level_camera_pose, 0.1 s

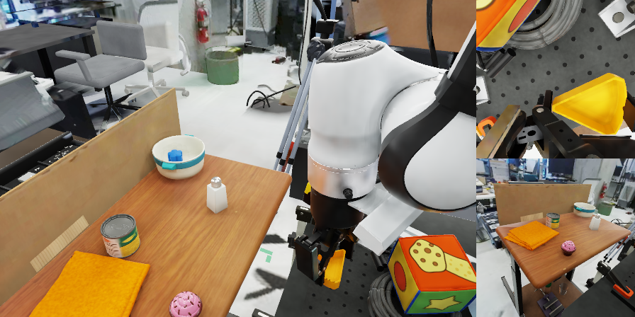R 153 445 359, 9 100 -3, -77 5 -64, 70. Camera 507, 0 55 84, 100 0 0
R538611340509600497423505436070

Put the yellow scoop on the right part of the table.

R540611340509600497424505435030
